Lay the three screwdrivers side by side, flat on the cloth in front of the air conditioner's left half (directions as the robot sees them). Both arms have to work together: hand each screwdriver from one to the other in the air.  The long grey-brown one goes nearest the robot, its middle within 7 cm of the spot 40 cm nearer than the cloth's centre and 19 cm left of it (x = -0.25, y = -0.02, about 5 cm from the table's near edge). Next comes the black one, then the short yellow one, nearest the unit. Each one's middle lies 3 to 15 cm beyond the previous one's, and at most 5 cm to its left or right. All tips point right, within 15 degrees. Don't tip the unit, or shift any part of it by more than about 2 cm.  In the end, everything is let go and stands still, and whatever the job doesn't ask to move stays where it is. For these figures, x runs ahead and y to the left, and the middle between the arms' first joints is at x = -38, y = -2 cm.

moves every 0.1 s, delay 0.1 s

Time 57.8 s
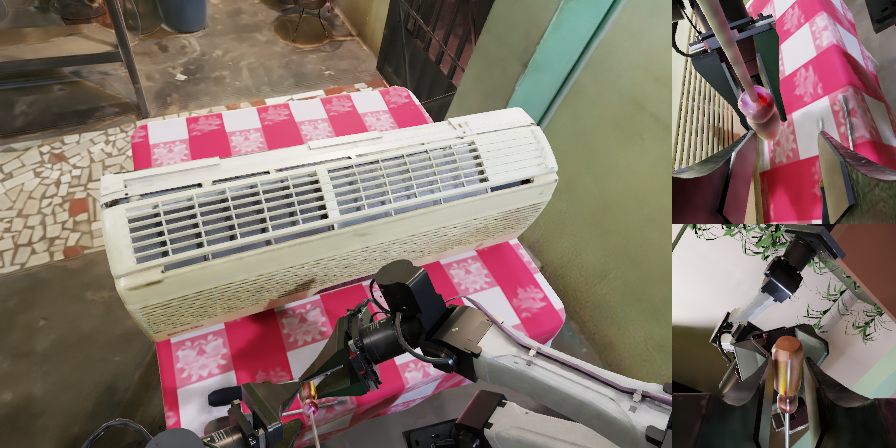C554 R508650285414543474549562440024 L508648279588527539510569428051

R498492494501496505490 L498485494501502495500
R499495495500497503490 L500480494501502494500
R500499498 L503477496502502493500
R501503502 L507475496502502492500
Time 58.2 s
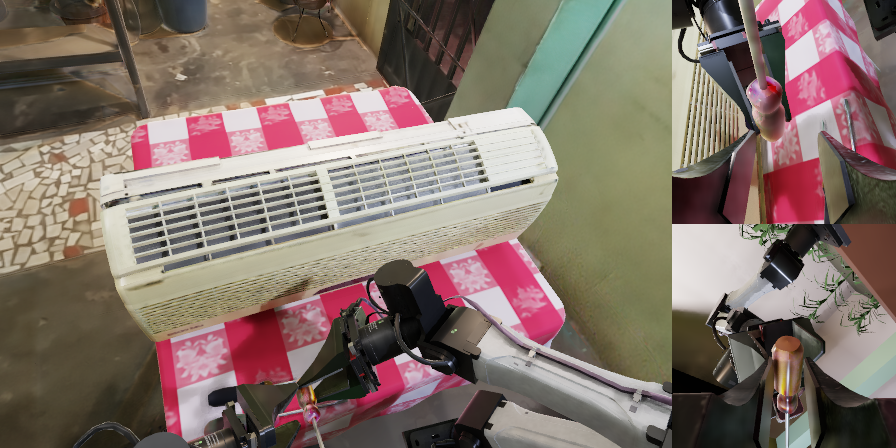C554 R508647283413538468549566443024 L507645278589524538511570429051

R501506508500504497490 L510475497502502492500
R500507509500505496490 L513472498502503491500
R500507508500505496490 L515474501502502491500
R500507508500505497490 L516476502502502492500
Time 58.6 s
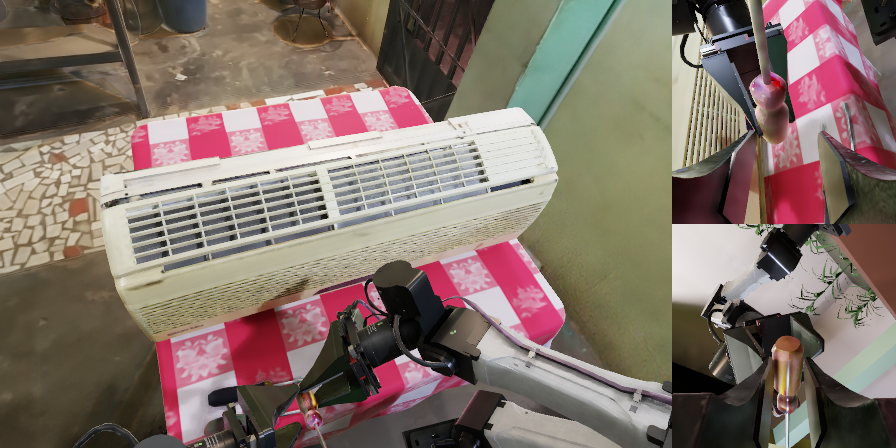C554 R508646281413536466550567444024 L508644277590523537511570429051

R500507507500504497490 L515478502501501493500
R500506505500504497490 L514479502501502493500
R499505504500503497490 L515481501501502494500
R500504503500502498490 L514481500501503494500
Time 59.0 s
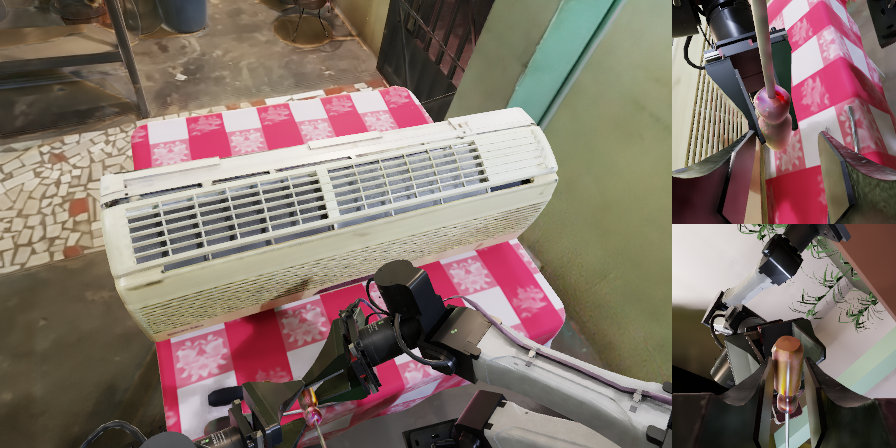C554 R508647283413538468549566444024 L510644279589522539513570430051

R500502501 L513480498501503494500
L512479497501504493500
L511479497501504493500
L511479497501504493500
L511479496501504493500
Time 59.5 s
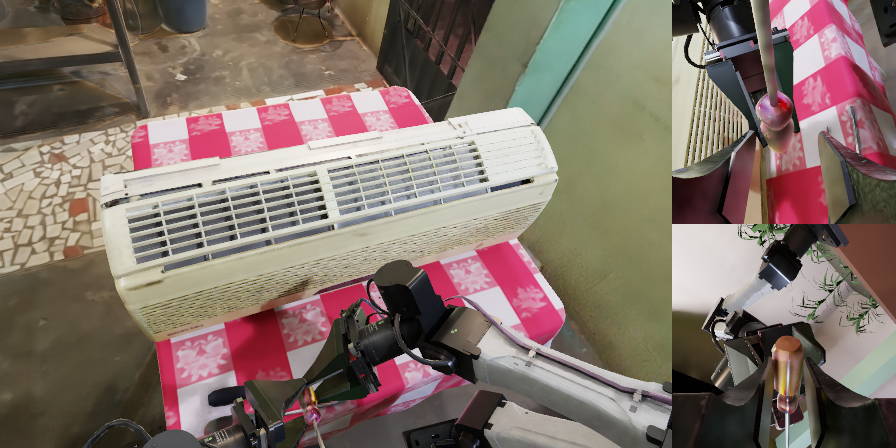C554 R508648283413539470549566443024 L510645279589523539513570430051

L510480497501504494500
L507485497500503495500
L502494500
L499502501
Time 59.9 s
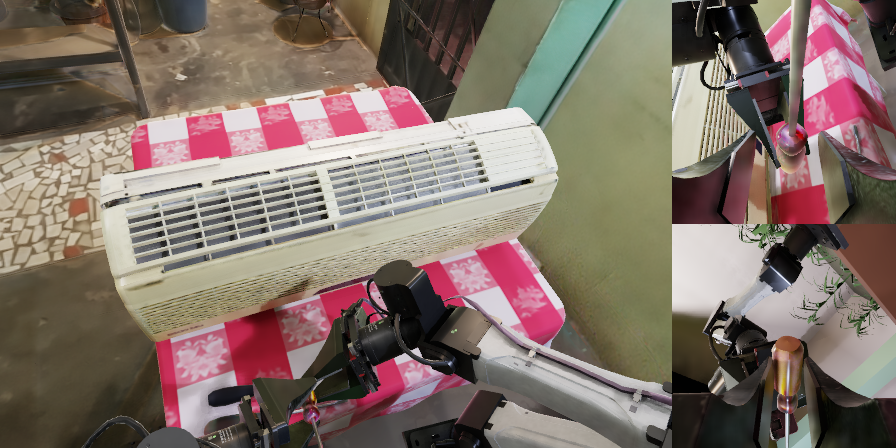C554 R508648284413540471549565443024 L513639278592516535514570430051

L498504502
L498504502
L498504502
L498503502
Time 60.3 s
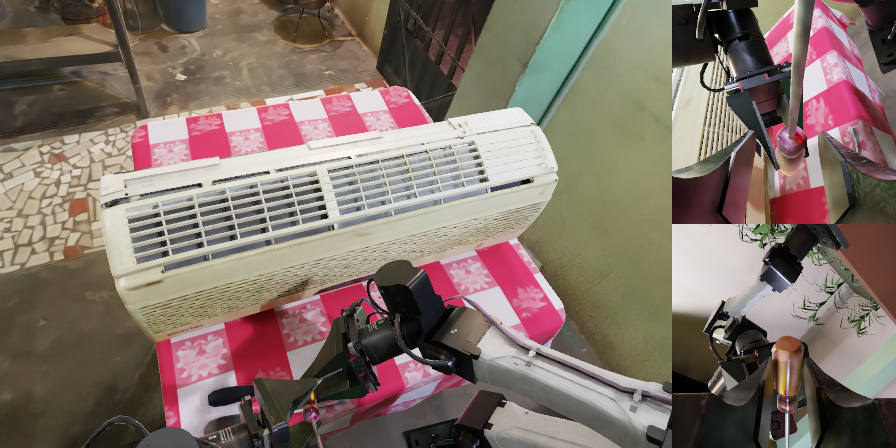C554 R508648284413539471549566443024 L513639278592516534514570430051

L498503502
L498503502
L498503502
L498503502
L498503501
L498503501
L499503501
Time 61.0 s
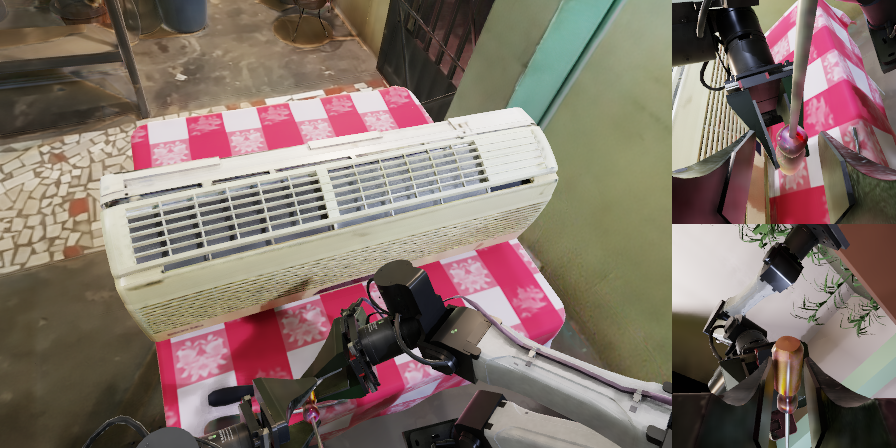C554 R508648284413539471549566443024 L513639278592516535515569430051

L499503500
L499503500
L499503500500500501460
L499502500500500501460
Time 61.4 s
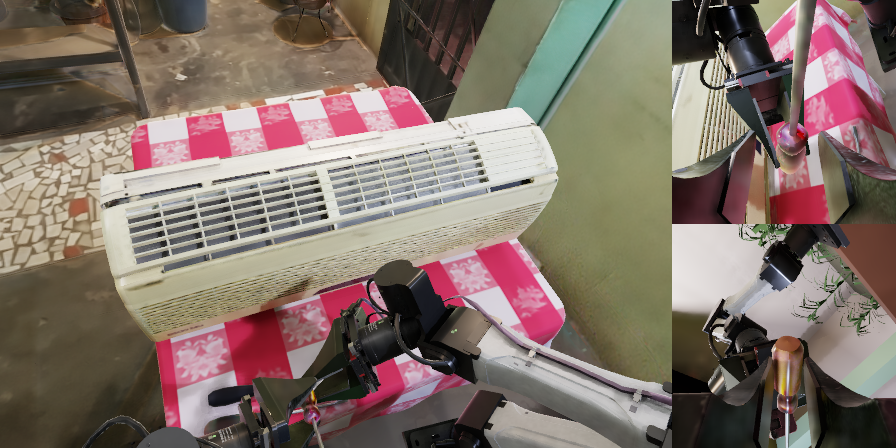C554 R508648283413539470549566443024 L513639278592517535515569430044

L499502500500500501464
L500500500501500500478
L500500500501500500478
L499500501501499500478
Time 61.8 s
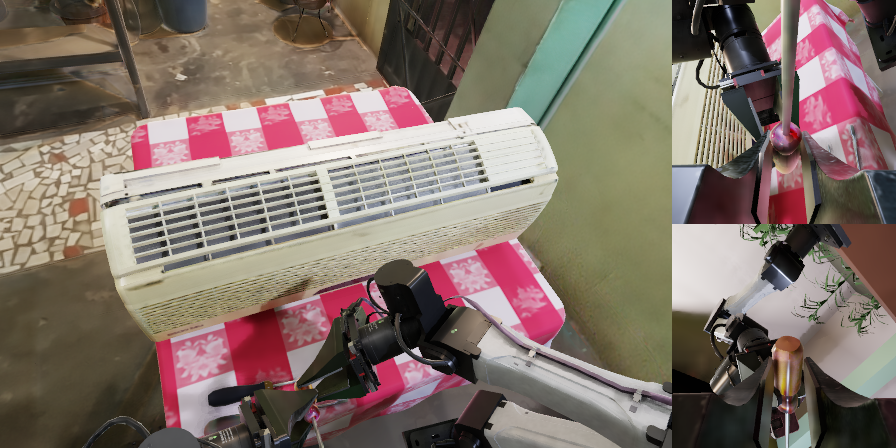C554 R508647284413539470549566443024 L513639278592517535514569429023

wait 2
R500502500500500499525
R500502500500500499525
R500501500500500499522
hold
L501500498
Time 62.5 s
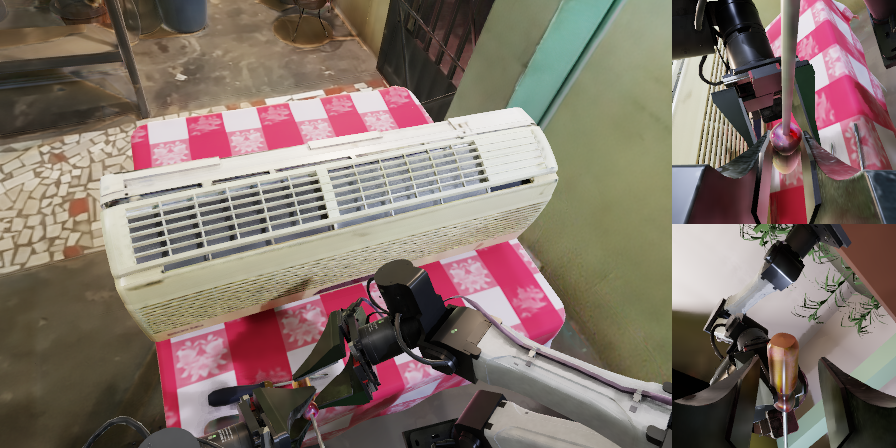C554 R508647284413539470549566443048 L513639279591517537515570430023

L501500498
L501500498
R511505495498497497500 L492512497496500505490
R522508490497493496500 L483524496493498510490
R522506489496493496500 L482524497493498510490
R522500504498500494500 L479522500491495511490
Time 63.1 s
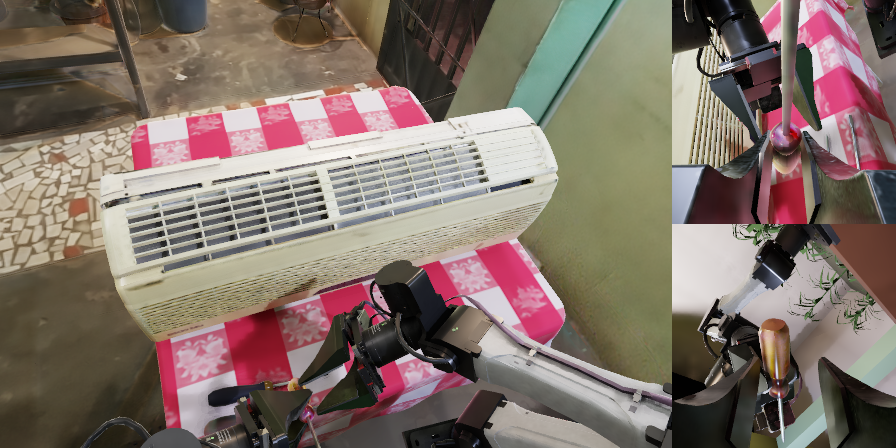C554 R511650282415541467552563443048 L511643278590523537512569429023

R522494518501507491500 L478519504489492513490
R517481520507510488500 L478518510487489515490
R512473512511509485500 L480513514487487516490
R509471500515508482500 L483508516487486516490
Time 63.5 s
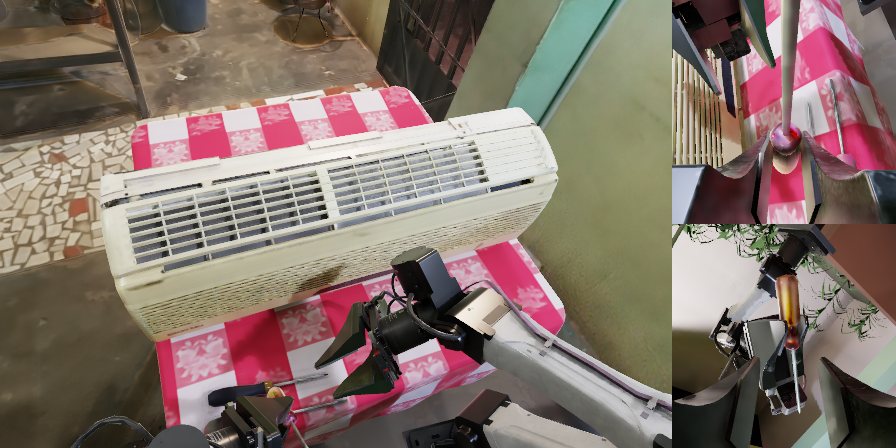C554 R516646288416547474553561441048 L505650278584539539506564423023

R508473495517509480500 L484513515485486519490
R513478494518512480500 L482518514484486520490
R517479497518516481500 L481519514484486521490
R523480502519520485500 L480520513485486521490
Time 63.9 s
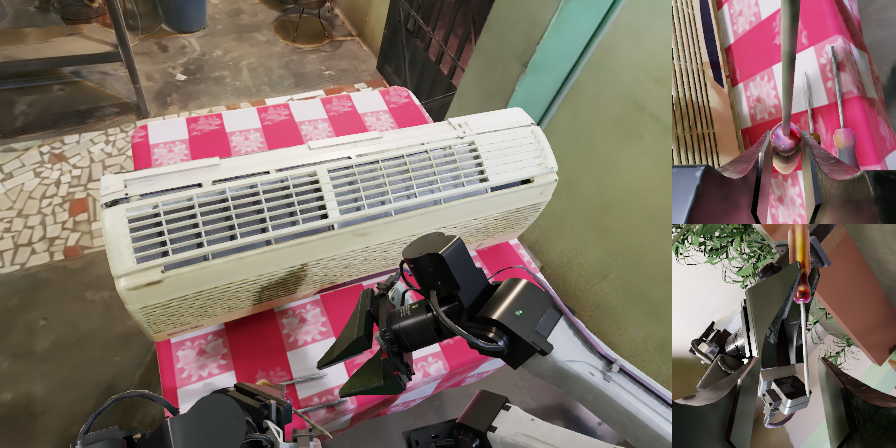C554 R516633285421560487559566453048 L502654283571557542505555417023

R527479505520522488500 L480519512485486521490
R534480508520523493500 L479518512485486521490
R537479510519523496500 L479517512485485521490
R534484512516520499500 L478517512485485521490
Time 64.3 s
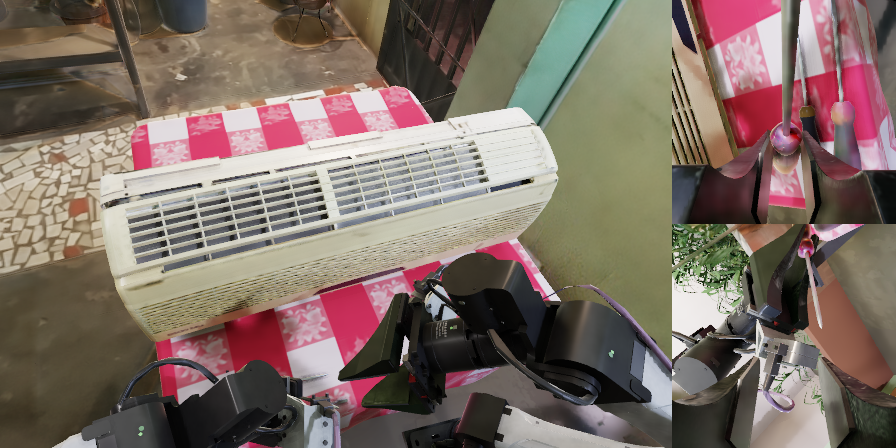C554 R523625280425566508558572462048 L499660288552575540505545411023

R528487512512517501500 L478517510485485522490
R517494515508514501500 L477517510485485522490
R509497515505512500500 L478516510485485522490
R504496514503510501500 L477516510485486523490
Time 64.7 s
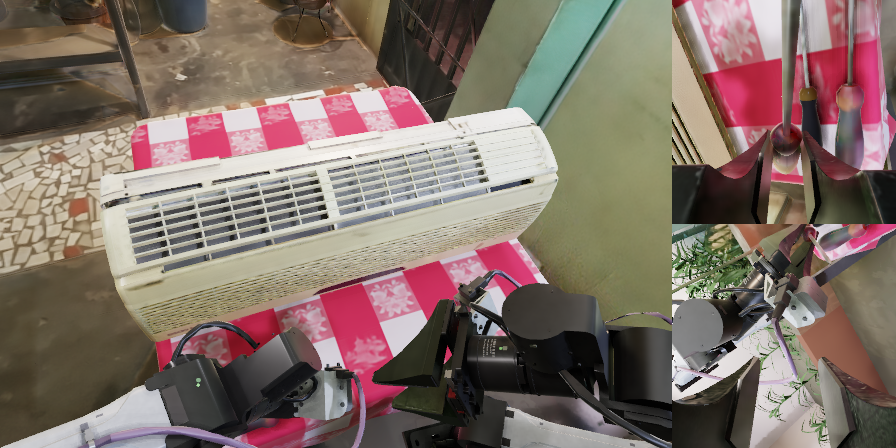C554 R531621280425563522554577466048 L497665293532588535508534406023

R503495511502508501500 L476516509485486523490
R502495510502507502500 L475517508484486524490
R502494510502507502500 L474516507484486524490
R502494508502506502500 L474516506484486524490
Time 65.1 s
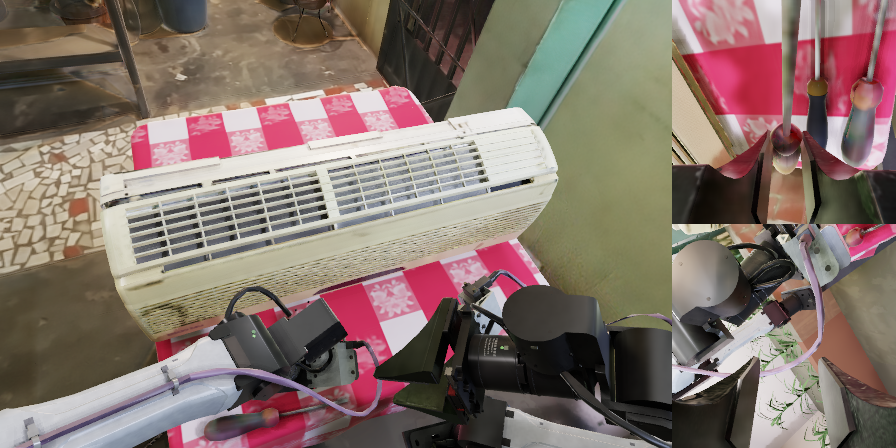C554 R532622281427563525554576464048 L495671299512596526514525404023

R501494506502504502500 L473515505484486525490
R500495503 L474517506484486525490
R500497501 L476519507484486524490
R499498499 L476513501488489519490
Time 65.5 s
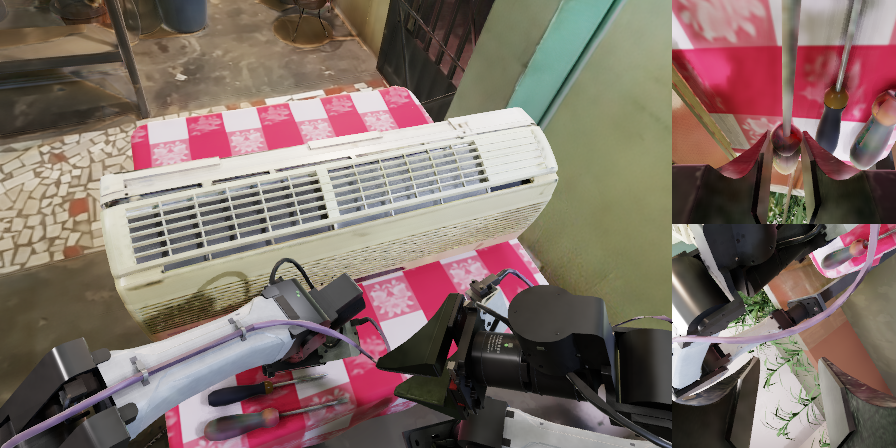C554 R532621283427562529551577463048 L494678306494599516521517404023

R499498499 L476512496490492516490
R499498499 L477509492491494514490
L481511495492495512490
L482513496492495511490
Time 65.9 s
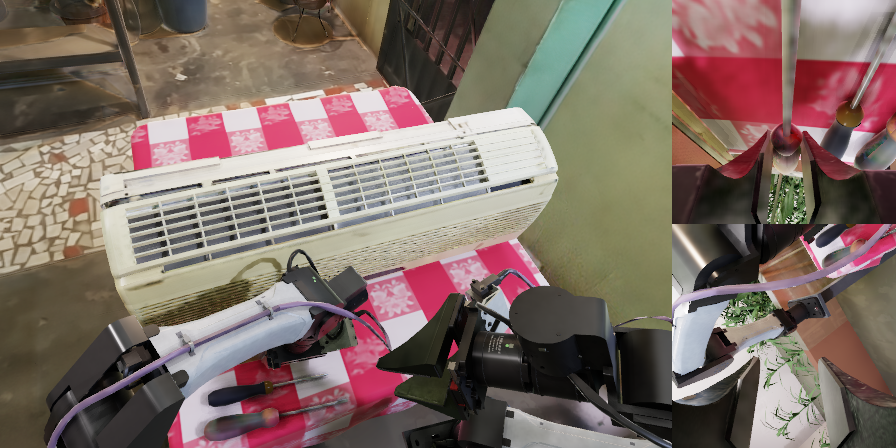C554 R532621283427562529551578463048 L493683308485598510525513404023

L481509495493495511490
L483506495494495509490
L483504493495496509490
L483505492495496509490
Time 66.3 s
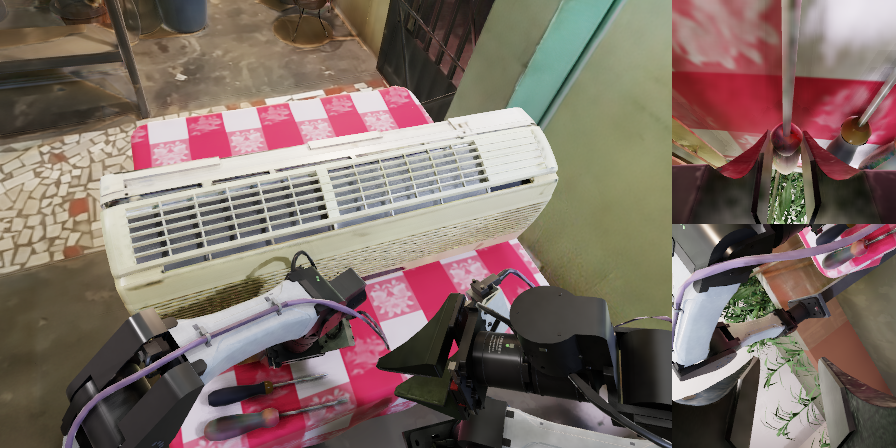C554 R532621283427562529551578463048 L492687309482598507526512404023

L482507492494497509490
L482509491494497509490
L482509491494497509490
L482507491494497508490
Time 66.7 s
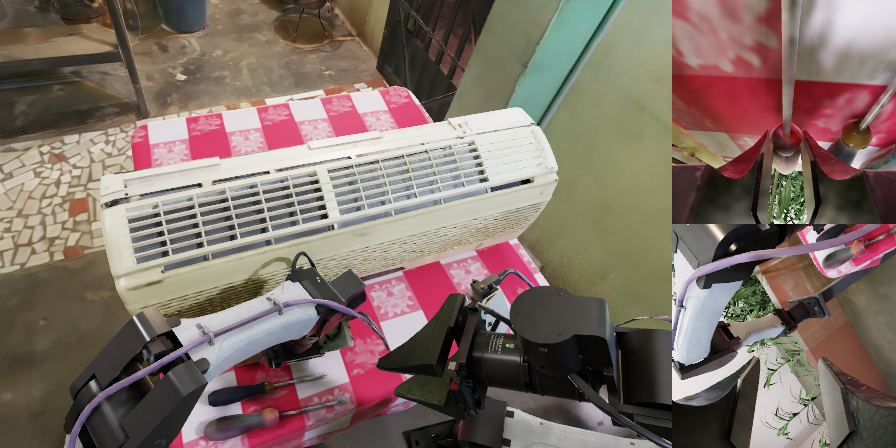C554 R532621283427562529551578463048 L492688309481598507526512404023

L482506491494497508490
L482505491494497508490
L481505490494497509490
L482505490494497509490
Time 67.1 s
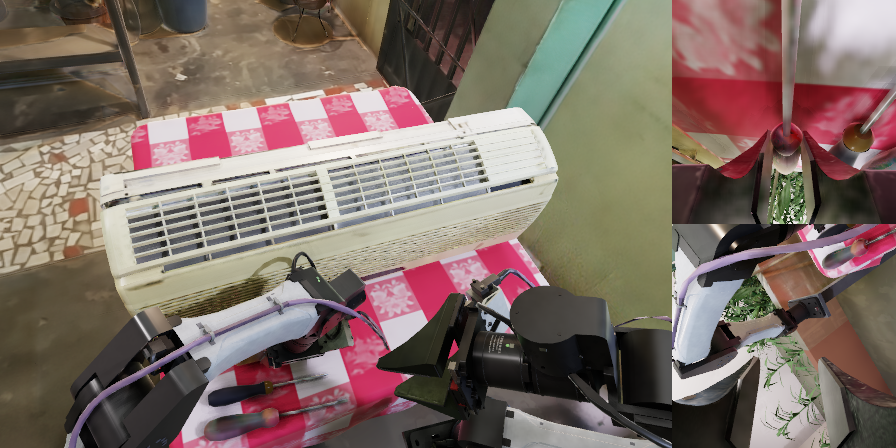C554 R532621283427562529551578463048 L492689309481598507527512404023

L483504490494497508490
L485500490495498507490
L488497492496499505490
L492496494498500504490
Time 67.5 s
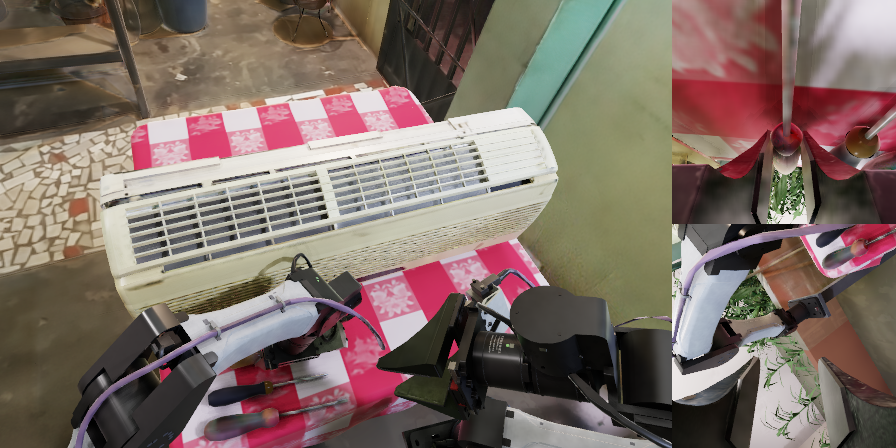C554 R532621283427562529551578463048 L489691308476597503528510405023

L495497496
L498498498
hold
hold
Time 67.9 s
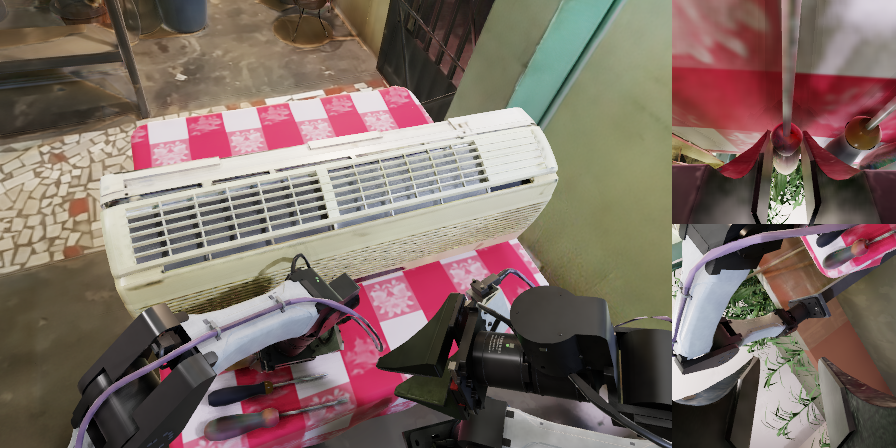C554 R532620283427562529551578463048 L487690307473596501528509405023

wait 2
L503502499
L504504499501500498490
L503505499
L503505500501500499490
L506503502
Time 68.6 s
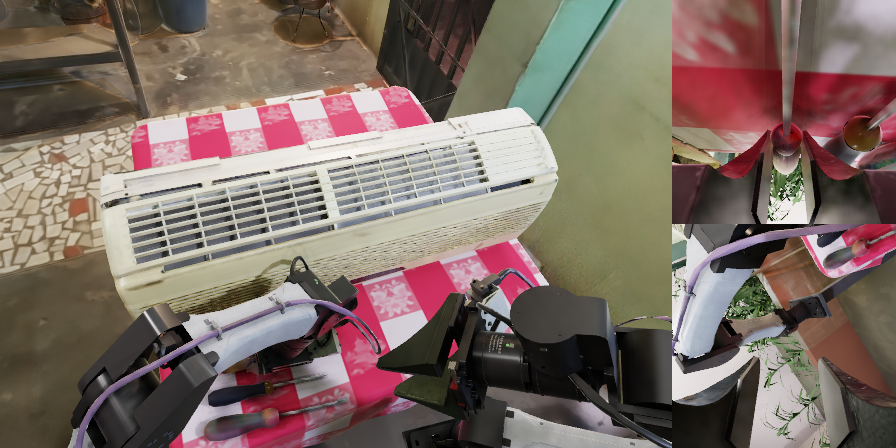C554 R532620283427561529551578463048 L486691305472596500528508404022

L507502504502500497490
L507502504502500497514
L507502504502500497509
L507502504502500497508
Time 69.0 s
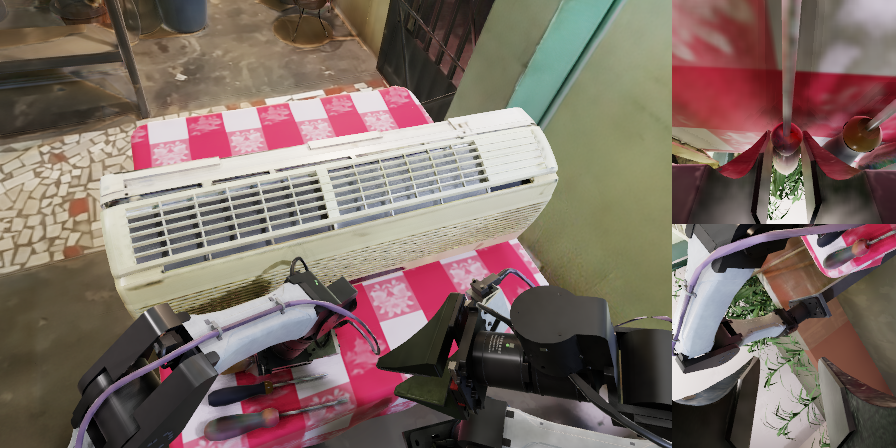C554 R532620283427561529551578463048 L486691305471596499529508405028

L507502504502500497500
L507502504502500497500
L506502503
L505501502
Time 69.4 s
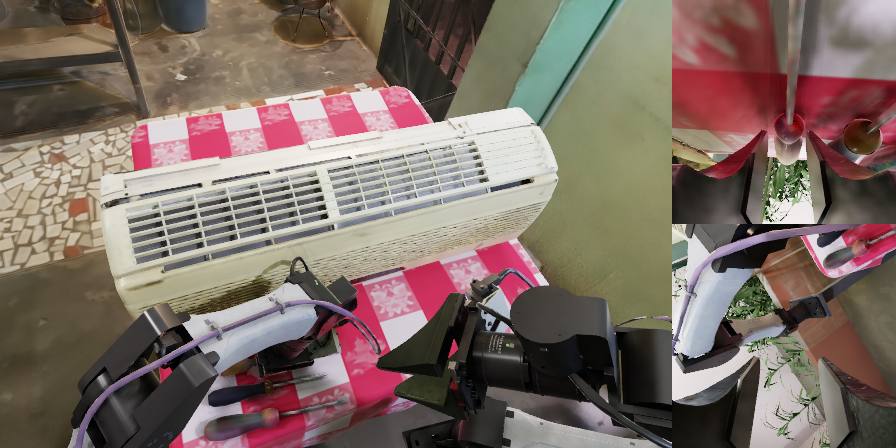C554 R532620283427561529551578463048 L486691306472596500529509405031

L503501501
L502500500
L497492495498500502500
L492483490496499504500
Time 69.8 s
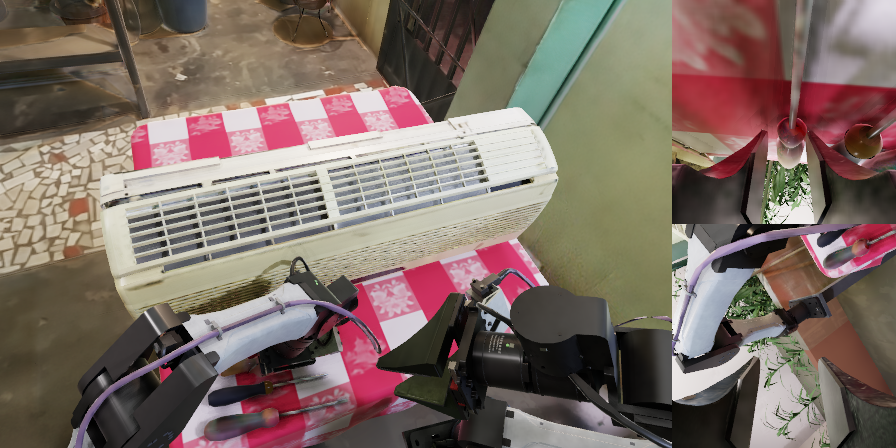C554 R532620283427561529551578463048 L487692306473596501529509405031

L493471490497500502500
L496459491500500499500
L484450481501502498500
L470442470501503498500
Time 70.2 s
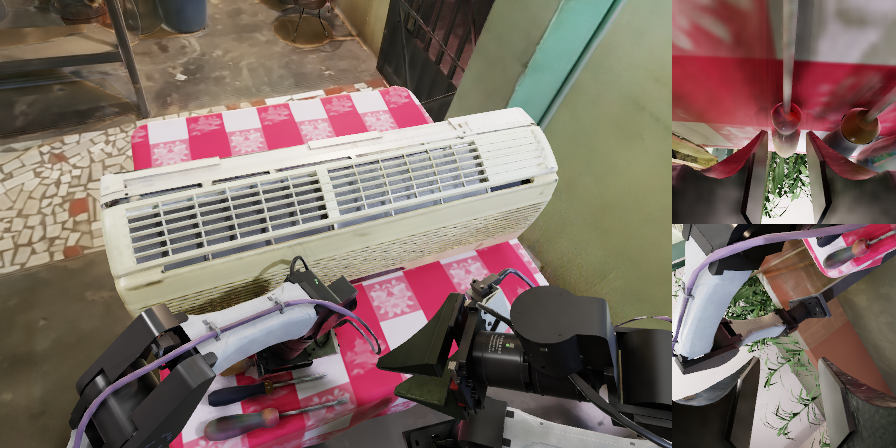C554 R532620283427561529551578463048 L485688305471596500529508405031

L459447465499503500510
L456459468498503502510
L457471473497504503507
L464479479496504504500
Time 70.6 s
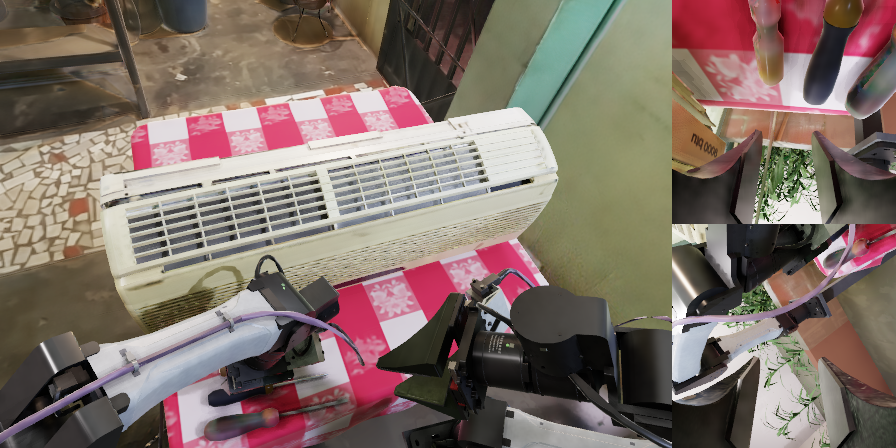C554 R532620283427561529551578463048 L476675296474597502528510405041

L462477484497503503507
L458475488498502502507
L451472486498502502505
L462476489499503502500
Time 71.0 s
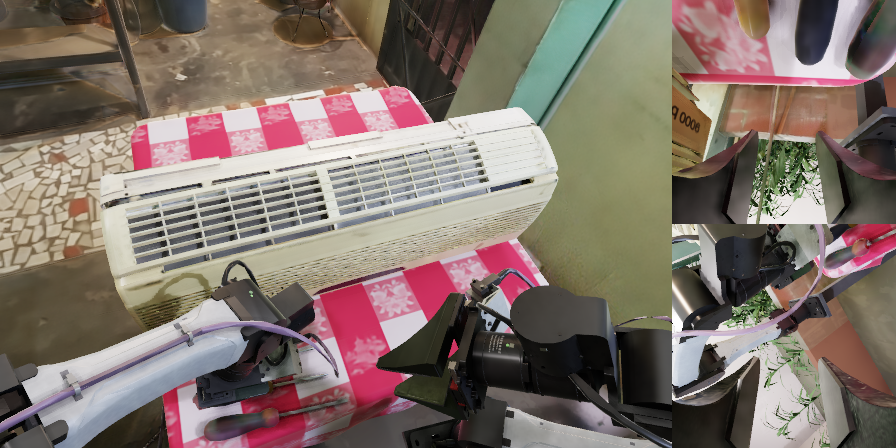C554 R532620283427561529551578463048 L466670291474596501527508404048

L465478492499503502500
L466482494499502502500
L463483494
L465482494
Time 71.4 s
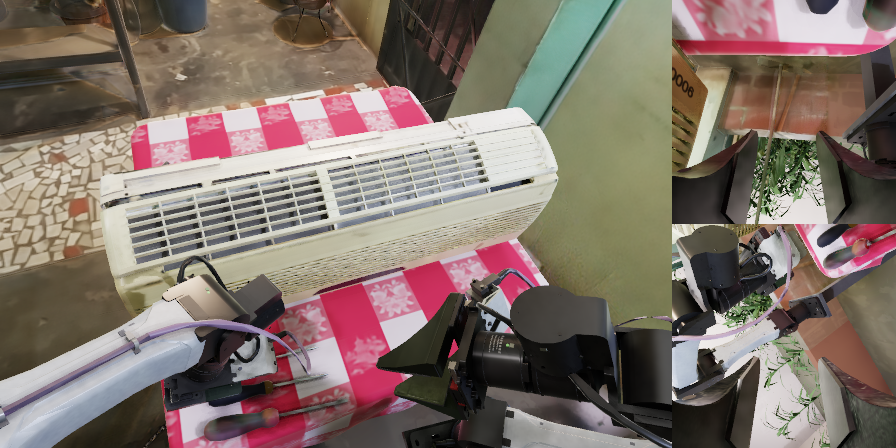C554 R532620283427561529551578463048 L458665290475597501528509404048

L471484494499502502500
L477487494498502502500
L479489494498502502500
L481490495
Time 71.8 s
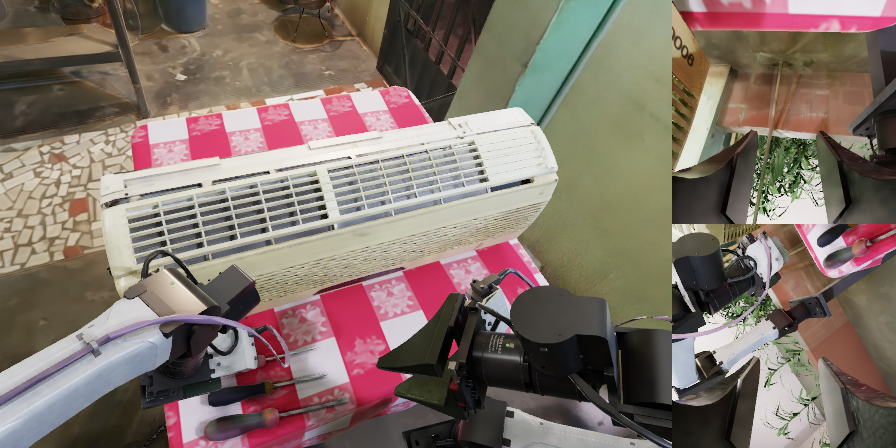C554 R532620283427561529551578463048 L452663290475597502529509405048

L480490495499501502500
L481489495
L481489494499500502500
L482490494
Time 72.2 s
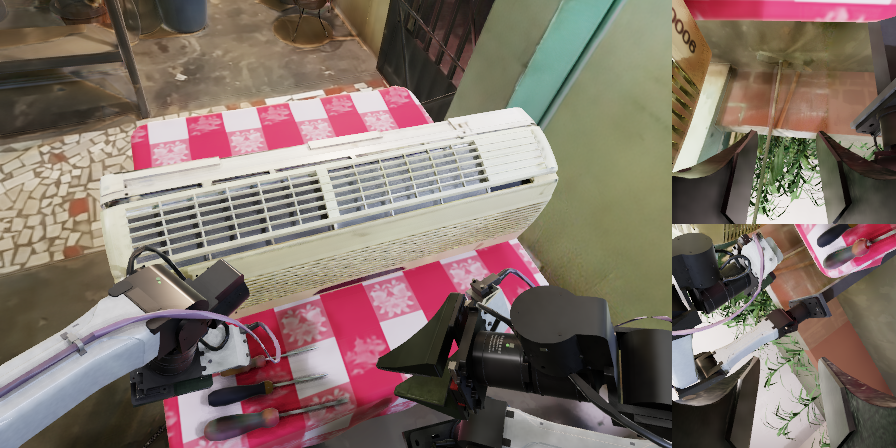C554 R532620283427561529551578463048 L449661290475597502529509405048

L484491494
L487492494
L488493493
L489493493
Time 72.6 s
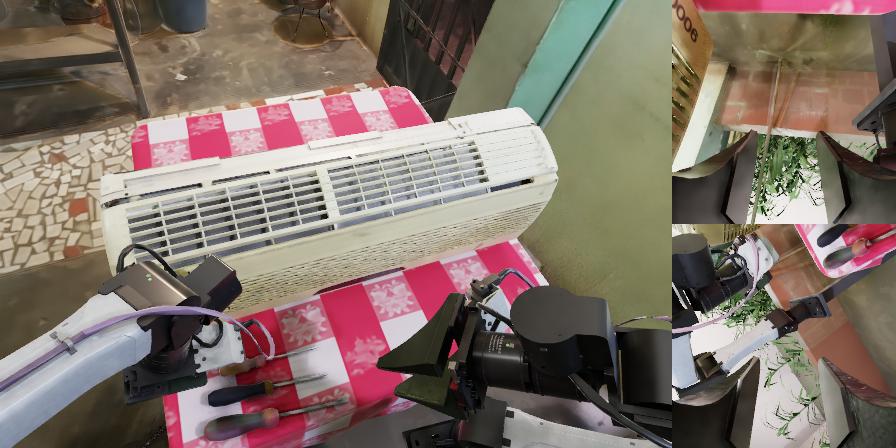C554 R532620283427561529551578463048 L447661291475597502530509405048

L489493493
L489493493
L491494494
L494496496
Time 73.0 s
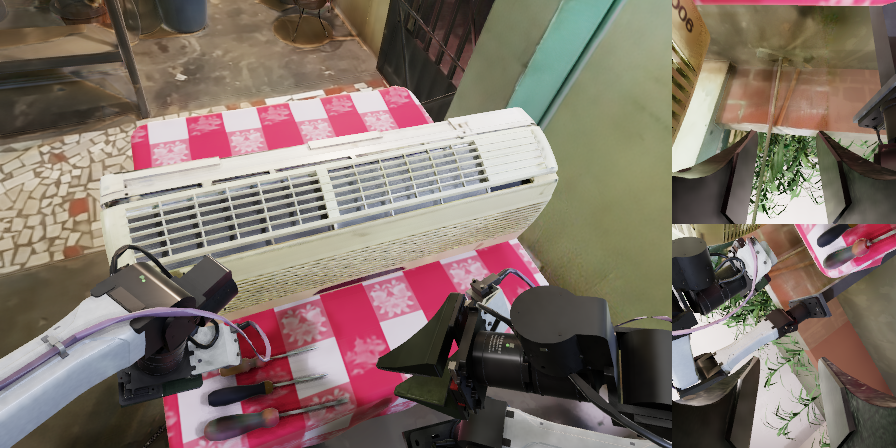C554 R532620283427561529551578463048 L446660290475597502529509405048

L497499498
hold
hold
hold
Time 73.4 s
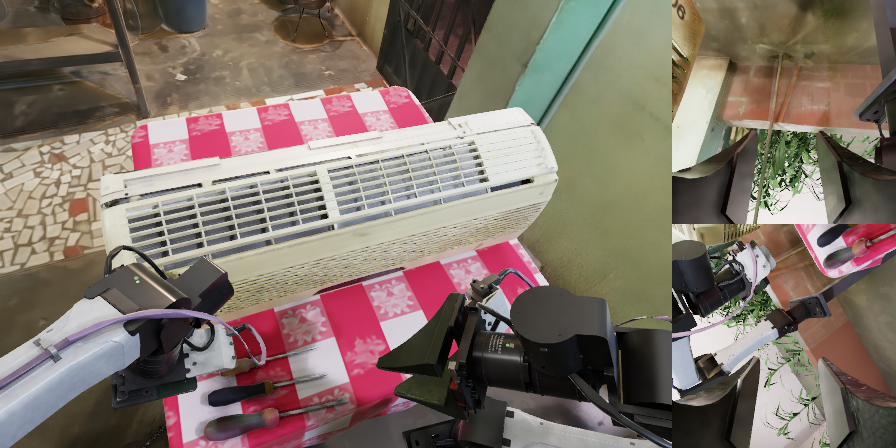C554 R532620283427561529551578463048 L445659289474596501528509405048

hold
hold
hold
hold
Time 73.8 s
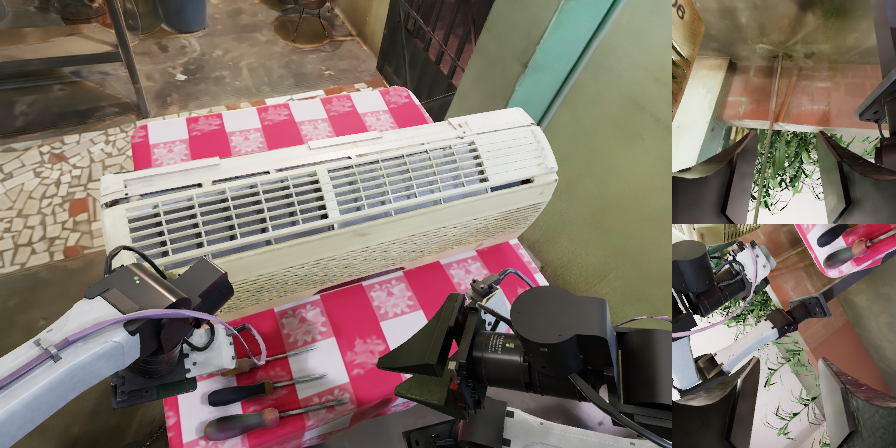C554 R532620283427561529551578463048 L445659289473596501528509405048

hold
hold
hold
hold
